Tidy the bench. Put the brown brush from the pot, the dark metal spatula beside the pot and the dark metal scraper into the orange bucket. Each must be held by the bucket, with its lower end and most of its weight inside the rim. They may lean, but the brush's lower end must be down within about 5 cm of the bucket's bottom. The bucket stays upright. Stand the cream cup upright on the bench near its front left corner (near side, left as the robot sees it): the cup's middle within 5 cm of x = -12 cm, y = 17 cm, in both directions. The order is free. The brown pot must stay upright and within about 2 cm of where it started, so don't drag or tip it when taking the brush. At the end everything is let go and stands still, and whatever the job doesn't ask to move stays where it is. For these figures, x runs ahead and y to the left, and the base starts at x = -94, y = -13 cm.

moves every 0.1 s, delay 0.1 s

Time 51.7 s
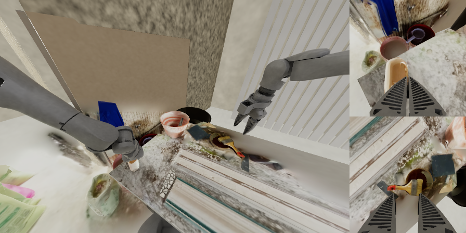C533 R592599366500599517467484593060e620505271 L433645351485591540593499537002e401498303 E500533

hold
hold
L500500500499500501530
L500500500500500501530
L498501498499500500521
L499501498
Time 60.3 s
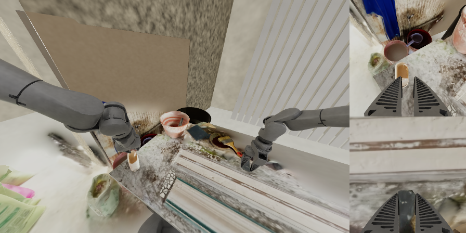C533 R609659341500600499414501551043e622528275 L435620346485591539593500536031e397480286 E500533

R500500500500500500505
hold
hold
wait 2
R506493496500500500507
R514485493
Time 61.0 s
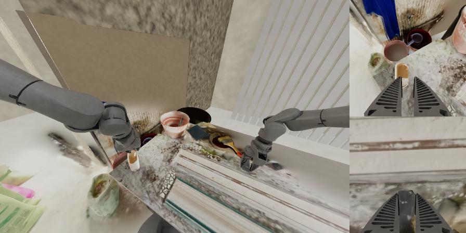C533 R609658340500600499414501551043e622528274 L435620346485591539593500536031e397480286 E500533

R516471496
R514461499
R501463507501506505500
R489469512501512510500
R488473515501514510500
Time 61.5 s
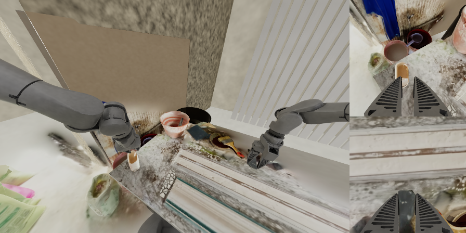C533 R612645339495600498417497556043e624527268 L435620346485591539593500536031e397480286 E500533

R486474517501513510500
R485474517501513510500
R485475516500514510500
R493484512500508506500
R502494507
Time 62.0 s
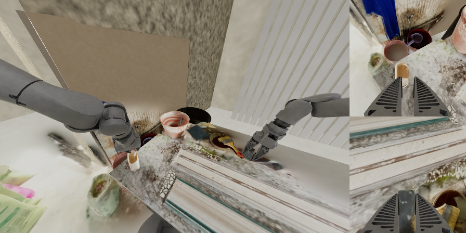C533 R604633345477597501434483574043e624526268 L435620346485591539593500536031e397480286 E500533

hold
hold
R499498501
R499498501
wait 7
R496498507502501500500e500500500
R483491527505504503500e498499506
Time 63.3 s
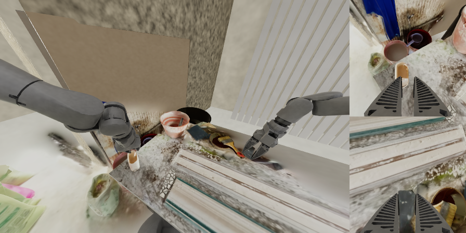C533 R604632346476597502435483574043e623525269 L435620346485591539593500536031e397480286 E500533

R465480555509508508500e496497515
R447472575512511512500e492496523
R433464590514513515500e489497529
R419454600515515519500e485500534
R409449601514518523500e481504538
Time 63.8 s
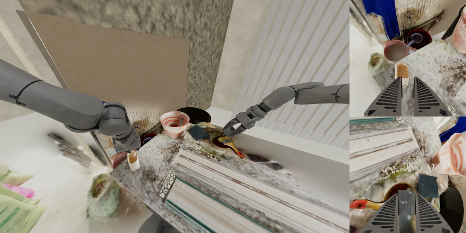C533 R572610390456583533461449576043e619524281 L435620346485591539593500536031e397480286 E500533

R403447597511519526500e477509541
R400449587507520528500e472515543
R405460575502521529500e468521541
R412476558496521529500e465526538
R421493542491520528500e463530533
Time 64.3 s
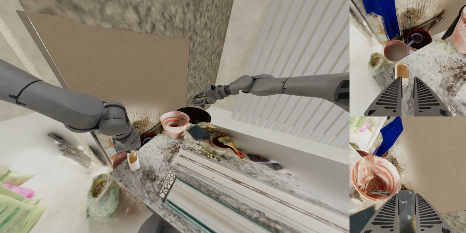C533 R523576436439547564524434571043e605531300 L435620346485591539593500536031e397480286 E500533

R430512527486519526500e463532528
R438528512482517523500e464533522
R444537498480514519500e466532516
R452542488479511515500e470530511
R460541483481508511500e474526507
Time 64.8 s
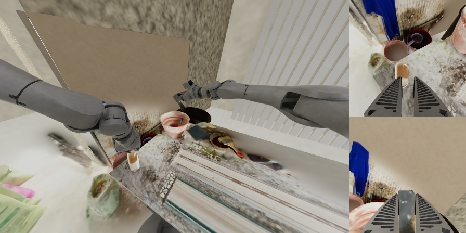C533 R492580443441540570566473571043e590543311 L435620346485591539593500536031e397480286 E500533

R470536483486505507500e481520504
R482526488491503504500e489513502
R493514494496501501500e495506500
R499507498
R502505500
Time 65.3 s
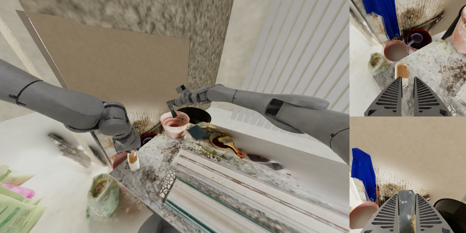C533 R483588438441545567570488570043e583549313 L435620346485591539593500536031e397480286 E500533

R501505500
R501504500
R501504500
R502503501
R502502501
hold
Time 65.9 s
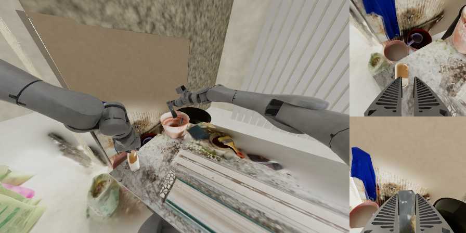C533 R484589438441546567570488570043e582551313 L435620346485591539593500536031e397480286 E500533

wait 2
R499508503e496504500
R497529509499501501500e488515500
R493553512e478527499
R491574509e471535496
R489581501e469537493
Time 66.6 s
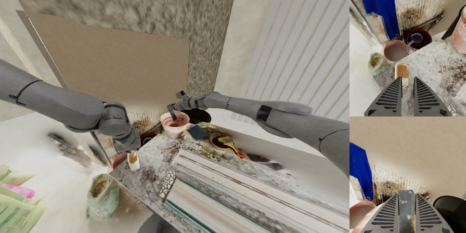C533 R484603443442545568572488569043e577556313 L435620346485591539593500536031e397480286 E500533

R489571495e473533491
R491547492500498500500e482522493
R494521494e493510496
R497505497
R498501498
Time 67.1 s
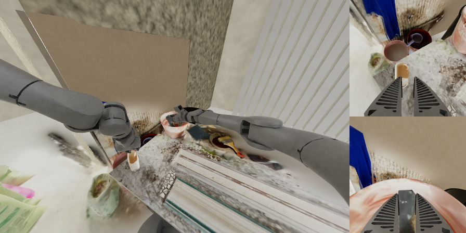C533 R481626443441545567571488570043e567567310 L435620346485591539593500536031e397480286 E500533

R498501498
R498501498
R498501498
R499501499
R499500499
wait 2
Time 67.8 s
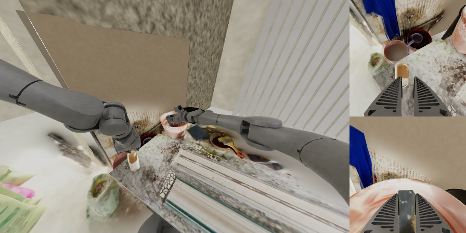C533 R480626442441545567570488570043e567568310 L435620346485591539593500536031e397480286 E500533

R502501501500501500516
R501500501500501500516
R500500500500500500510
hold
hold
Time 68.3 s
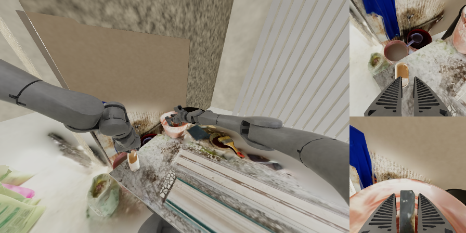C533 R480626442441545567570488570057e568567310 L435620346485591539593500536031e397480286 E500533

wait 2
R507492492
R513483485
R522478483499501499500
R525475483498502499500
R530471481494506497500
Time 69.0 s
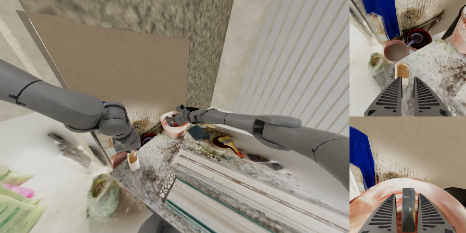C533 R485622435441547566570489570057e580564308 L435620346485591539593500536031e397480286 E500533

R535468479491509496500
R537464476490509495495
R539464475489510495495
R539464475489510495494
R539465475489509495495
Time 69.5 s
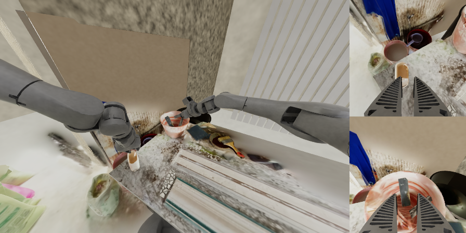C533 R504607420457565563582498558051e594550306 L435620346485591539593500536031e397480286 E500533

R539464476489509494494
R538463476489509494500
R522474487495505497500
R509485501
R501494501
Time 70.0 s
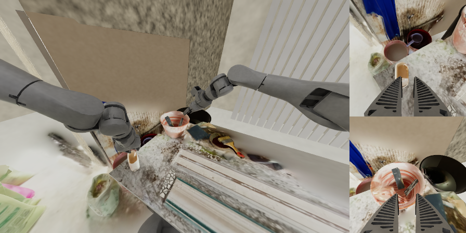C533 R517597411468576557588501548045e598540306 L435620346485591539593500536031e397480286 E500533

R500494501
R500495501
R500495501
R500496501
R500498501
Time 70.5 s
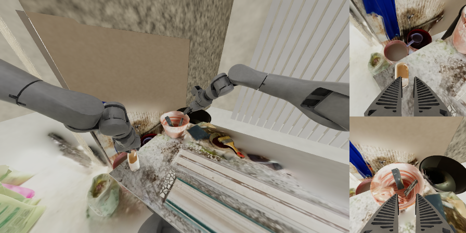C533 R517596411468576557588500548045e599540306 L435620346485591539593500536031e397480286 E500533

hold
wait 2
R511507498499501499500e504502497
R542526491495505498500e515509486
R583551478489509497500e528518472
R617572459484512496500e538522457
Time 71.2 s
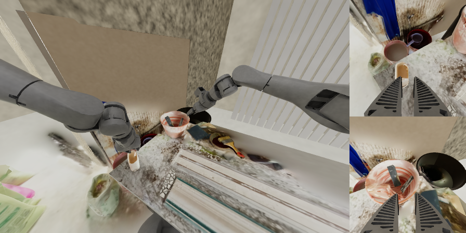C533 R533603408473580554590502543045e603542300 L435620346485591539593500537031e397480286 E500533

R637581439481514494500e541521446
R588553456488509495500e525512464
R585548445487509495500e522507463
R598547428485511494500e525504454
R603546421484512493500e523501453
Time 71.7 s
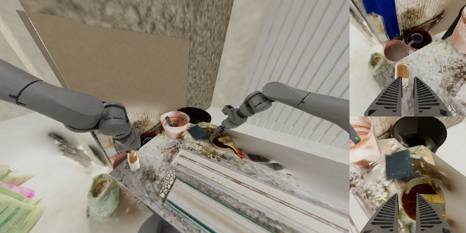C533 R585630381489593536597502524045e617548282 L435620346485591539593500537031e397480286 E500533

R565529443489507495500e514499469
R528514473495503498500e505499486
R506505492
R501502498
R501502499
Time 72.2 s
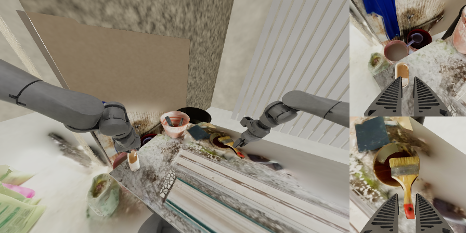C533 R601637367495596528598500518045e622548272 L435620346485591539593500536031e397480286 E500533

R501502499
R501502499
hold
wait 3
R500510501e499503500
R500529500500502500500e498509499
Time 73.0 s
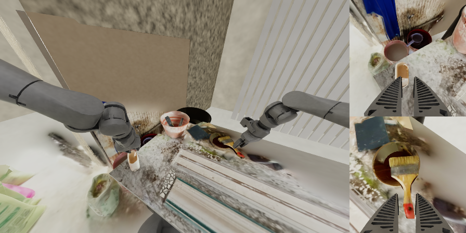C533 R602638367495596528598500518045e622548271 L435620346485591539593500536031e397480286 E500533

R498536497e498511498
R499524496e498507499
R499509498
R499503498
R499503498
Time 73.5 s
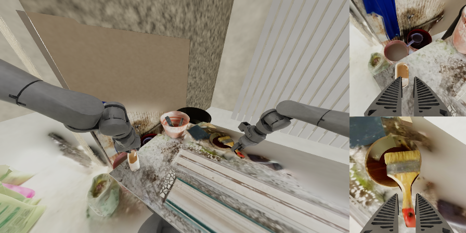C533 R602647367495596528599500516045e621551271 L435620346485591539593500536031e397480286 E500533

R499503498
R499503497
R499501498
R500501499
hold
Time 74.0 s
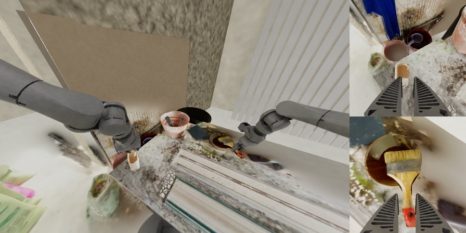C533 R602648367496596528599500516045e621551271 L435620346485591539593500536031e397480286 E500533

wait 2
R500500500500500500460
R500500500500500500460
R500500500500500500474
R500500500500500500476
R500500500500500500476
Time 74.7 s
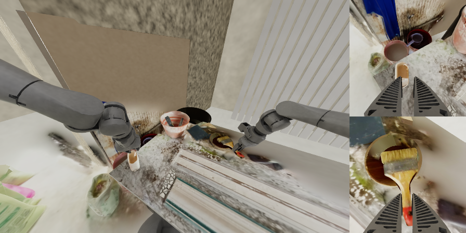C533 R602648367496596528599500516025e621550271 L435620346485591539593500536031e397480286 E500533

R499500500500500500476
R499486500
R499473500
R496464506501497498490
R492463510502494496490
R482463515503488494490
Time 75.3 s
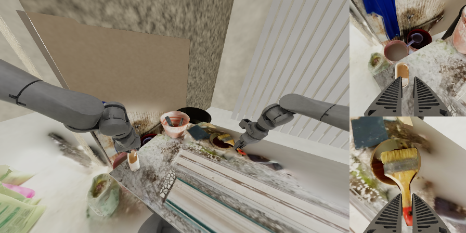C533 R600638367497596527598498520025e621548274 L435620346485591539593500536031e397480286 E500533

R476463518503484493490
R473462520503483492490
R472462520503483492490
R472456524505482491490
R473448530507482491490
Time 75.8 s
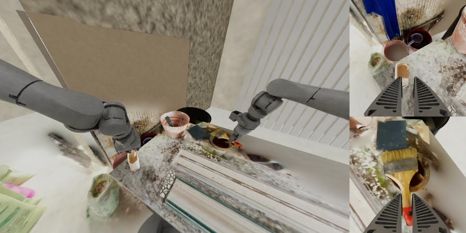C533 R588625372502596528587484547025e617539284 L435620346485591539593500536031e397480286 E500533

R472449529506483492490
R472451527505483492490
R472453526505482491490
R471456523505482491490
R482471514504490495490
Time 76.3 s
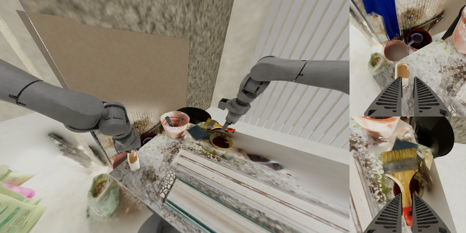C533 R576607382506594534568471567025e612525293 L435620346485591539593500536031e397480286 E500533

R494487506502497498490
R501496501e499493500
R501497500
R498494504
R499496503
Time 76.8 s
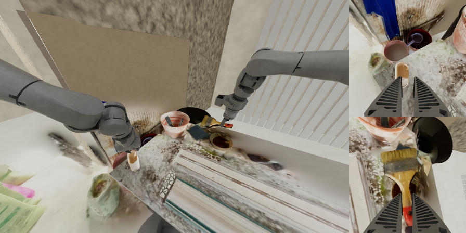C533 R573603384507593536563468570025e610519295 L435620346485591539593500536031e397480286 E500533

R499497502
hold
hold
hold
hold
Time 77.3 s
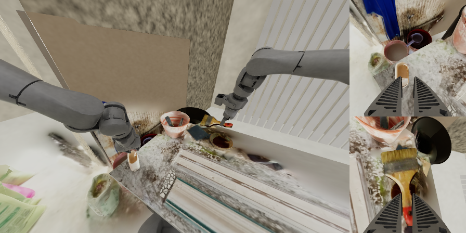C533 R573602385507593537563467570025e610519295 L435620346485591539593500536031e397480286 E500533

hold
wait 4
R498500504501499500490e499499501
R491499515503497499490e495497506
R481496531505494499490e488495512
R469494544507489498490e482492517
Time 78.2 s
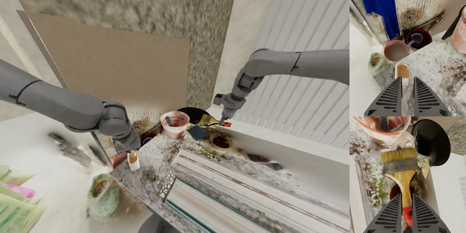C533 R571602389507592539561465571025e608518297 L435620346485591539593500536031e397480286 E500533

R458492552509485496490e476490521
R448489557511481494490e471488523
R439488557511477492490e466486523
R431487552511473490490e462485523
R425488545510469487490e459485521
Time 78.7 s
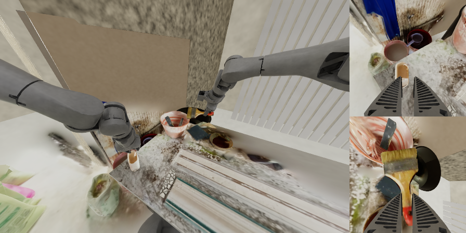C533 R545598419500582557528445579025e593513308 L435620346485591539593500536031e397480286 E500533

R425492534508467484490e457486519
R428496523506466481490e455487516
R435500513504466478490e455488513
R444503505503468476490e456490509
R456505499502472475490e460491506
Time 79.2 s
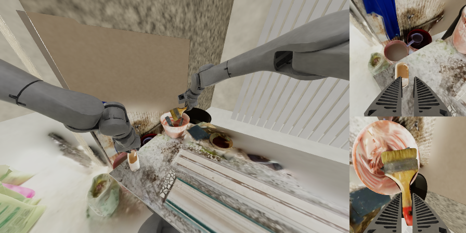C533 R513597430493578562461441571025e573507315 L435620346485591539593500536031e397480286 E500533

R468506496501476476490e465493504
R479505496501480479490e472494502
R487503497501485484490e479495500
R493501498500492491490e487497500
R498499499500497496490e495499500
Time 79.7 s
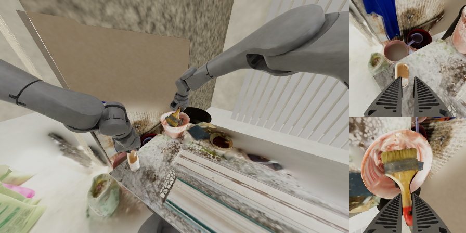C533 R504600429499579561426458552025e560504317 L435620346485591539593500536031e397480286 E500533

hold
hold
hold
hold
hold
hold
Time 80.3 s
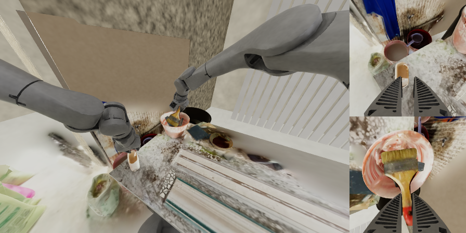C533 R504600429499579561425459552025e559505317 L435620346485591539593500536031e397480286 E500533

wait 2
R500518506e496514504
R500559516e489546511
R501596516e483573513
R500592504e486566508
R498552495e493535502
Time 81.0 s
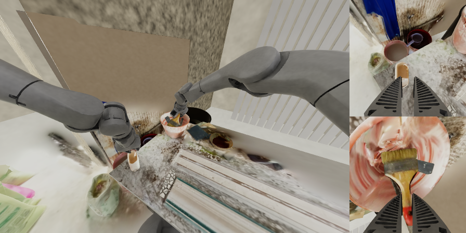C533 R505625436500578562425459552025e555520320 L435620346485591539593500536031e397480286 E500533

R498518496
R499504499
R499503499
R499503499
R499503499
R499502499
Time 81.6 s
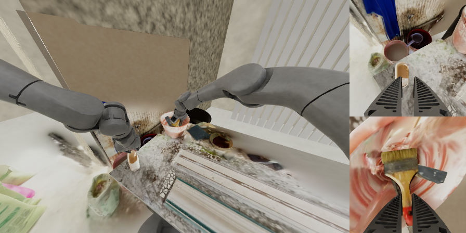C533 R504629435500579561425459552025e554527321 L435620346485591539593500536031e397480286 E500533

hold
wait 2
R500500500500500500515
R500500500500500500515
R500500500500500500514
hold
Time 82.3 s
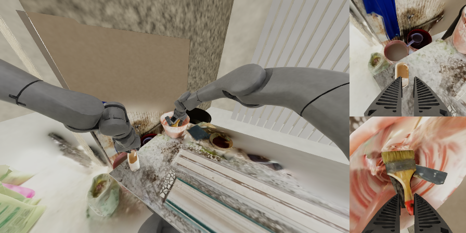C533 R504629435499579561425459552038e554527321 L435620346485591539593500536031e397480286 E500533

hold
hold
hold
R501488493
R501477487
R502465485
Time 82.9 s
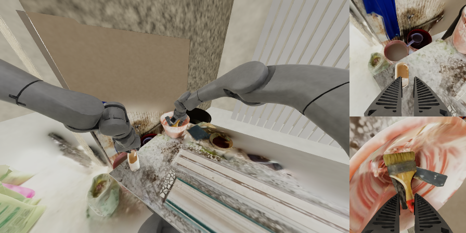C533 R504627431499580560424460552038e555522320 L435620346485591539593500536031e397480286 E500533

R500462482
R499460474
R500459467
R500457463
R499456461
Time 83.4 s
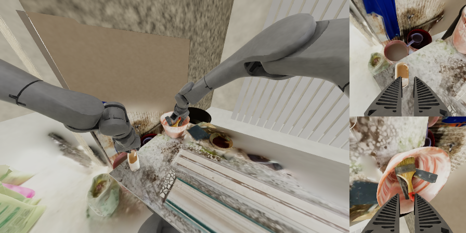C533 R505612415500580560424461552038e561504317 L435620346485591539593500536031e397480286 E500533

R499470478
R499484495
R499494501
R498496500
R498496500
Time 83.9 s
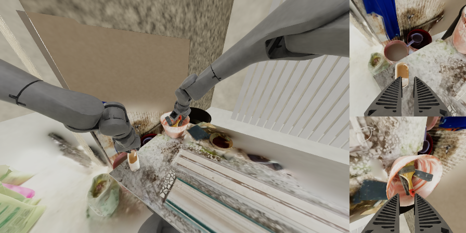C533 R505605410500579561424460552038e564495313 L435620346485591539593500536031e397480286 E500533

R499496500
R499497500
R499498500
hold
hold
hold
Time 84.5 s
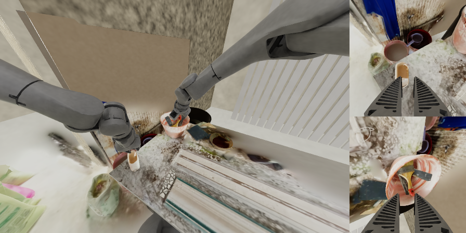C533 R505604410499579561425459552038e564495313 L435620346485591539593500536031e397480286 E500533

hold
hold
hold
hold
hold
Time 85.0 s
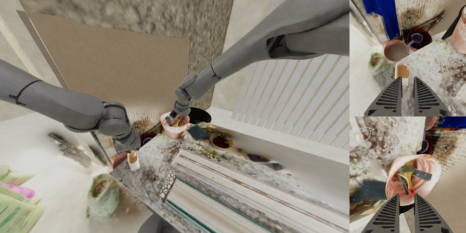C533 R505604410499579561425459552038e564495313 L435620346485591539593500536031e397480286 E500533

hold
hold
hold
hold
hold
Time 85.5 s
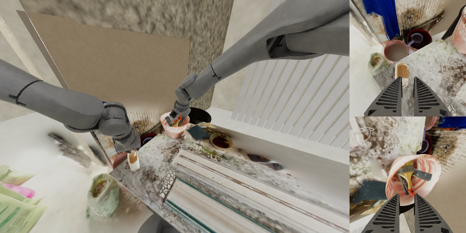C533 R504604410499579561425459552038e564495313 L435620346485591539593500536031e397480286 E500533

done
